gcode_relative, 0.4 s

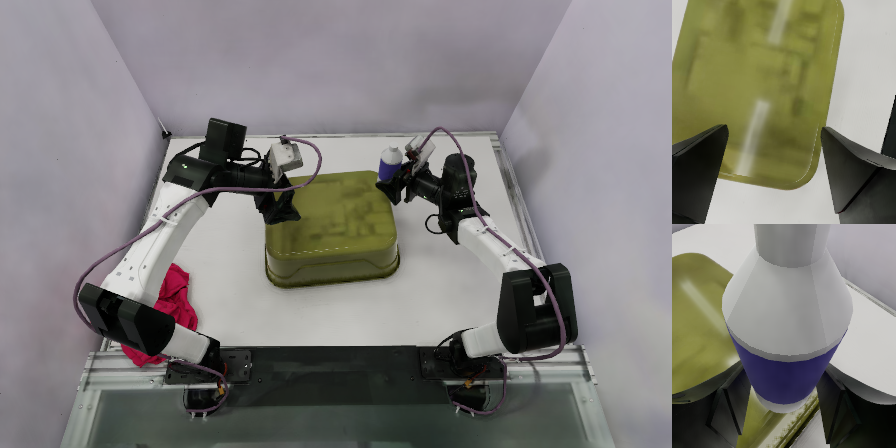R 403 -138 226, 66 74 -16, 74 -67 -1, 50. L 298 87 289, 22 -79 -57, -96 -28 2, 79. Camera -160 -10 949, 51 0 -86, -2 -100 -1

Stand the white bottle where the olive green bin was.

T1 G91 G1 X59.7 Y-70.7 Z-3.9 A-0.4 B-0.2 C-15.9 S7.9
T2 G91 G1 X0.0 Y-0.5 Z0.1 A0.0 B0.0 C0.0 S78.7
